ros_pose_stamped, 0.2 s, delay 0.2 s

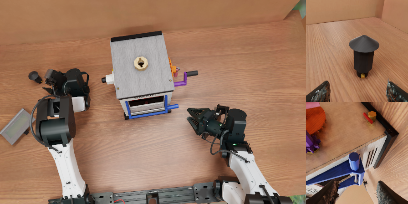R 281 -164 127, 62 68 -39, -51 -3 -86, 37. L 504 419 54, 39 90 -18, 92 -40 1, 59. Camera 54 -9 947, 34 -2 -94, -9 -100 -1
right_pose: {position: {x: 0.2808, y: -0.1639, z: 0.1273}, orientation: {x: -0.710, y: 0.436, z: -0.105, w: 0.542}}
right_gripper: {position: 0.0365}
left_pose: {position: {x: 0.5044, y: 0.4187, z: 0.0536}, orientation: {x: -0.640, y: -0.425, z: -0.537, w: 0.347}}
left_gripper: {position: 0.0586}

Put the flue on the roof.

right_pose: {position: {x: 0.2878, y: -0.1570, z: 0.1282}, orientation: {x: -0.708, y: 0.435, z: -0.104, w: 0.546}}
right_gripper: {position: 0.0357}
left_pose: {position: {x: 0.5095, y: 0.4147, z: 0.0553}, orientation: {x: -0.641, y: -0.422, z: -0.542, w: 0.343}}
left_gripper: {position: 0.0594}
